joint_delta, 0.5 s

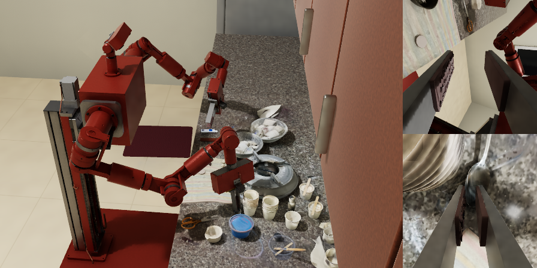R joints 156 -99 -107 -61 -2 121 65, 493 -234 18, 16 -20 -97, -78 -63 0, 9. L joints -130 -74 128 -112 -85 77 -56, 359 68 193, -15 -88 -44, -8 -43 90, 30. Camera 495 -1560 1254, -8 82 -56, 99 10 0

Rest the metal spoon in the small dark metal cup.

R464527482403542527408495
